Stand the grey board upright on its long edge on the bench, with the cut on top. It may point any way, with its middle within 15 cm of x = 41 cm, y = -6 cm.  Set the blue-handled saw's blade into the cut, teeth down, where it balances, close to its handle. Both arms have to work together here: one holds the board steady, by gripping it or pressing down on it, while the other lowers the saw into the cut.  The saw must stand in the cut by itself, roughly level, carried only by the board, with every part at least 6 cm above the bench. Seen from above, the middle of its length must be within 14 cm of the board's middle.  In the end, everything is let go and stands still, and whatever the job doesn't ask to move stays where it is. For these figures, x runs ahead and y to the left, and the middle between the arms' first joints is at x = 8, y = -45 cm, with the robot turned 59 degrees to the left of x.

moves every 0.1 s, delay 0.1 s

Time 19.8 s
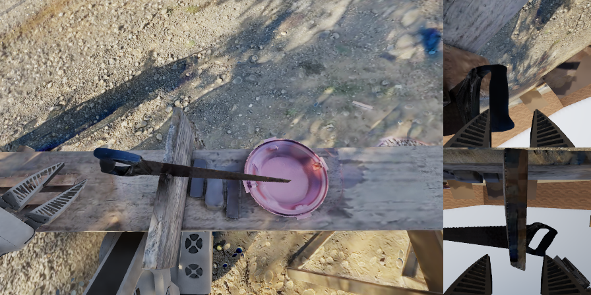C565 R453652223495486599400498495071e476598117 L409615288537539584426457552055e296583208

R503502500
R503502500
R503501500
R503501500
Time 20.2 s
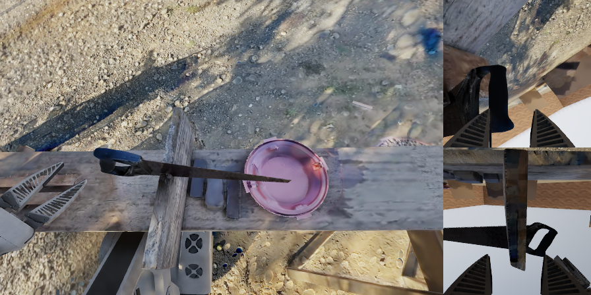C565 R453652223495486599400498495071e476598117 L409616288537539584426457552055e296583208

R502501500
R502502500
R502502500
R502501500
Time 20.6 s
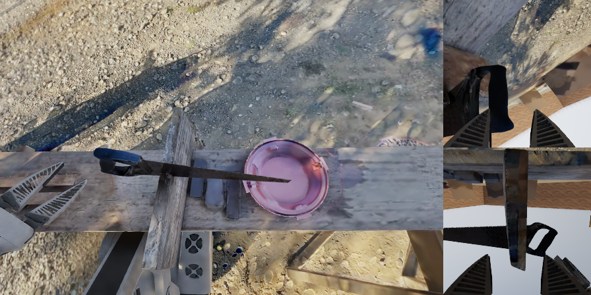C565 R453652223495486599400498495071e476598117 L409616288537539584426457552055e296583208

R502501500
R502501500
R502501500
R502501500
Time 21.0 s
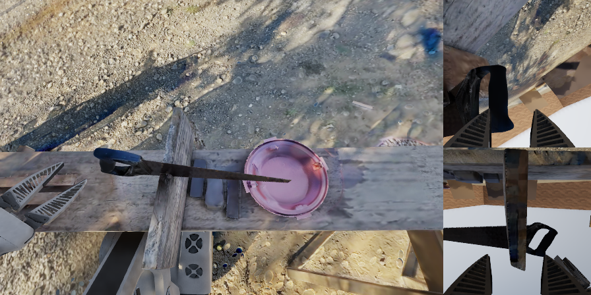C565 R453652223495486599400498495071e476598117 L409616288537539584426457552055e296583208

R502502500
R503502500
R503501500
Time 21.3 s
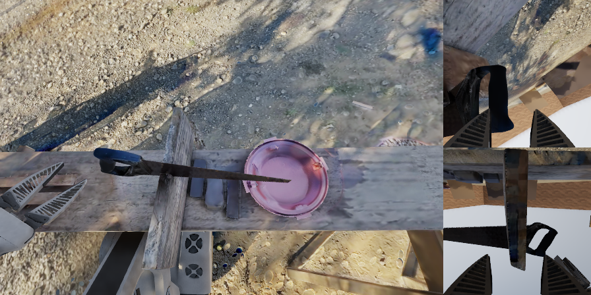C565 R453652223495486599400498495071e476598117 L409616288537539584426457552055e296583208

R502501500
R502501500
R502501500
R502501500
R502502500
R502502500
R503501500
done
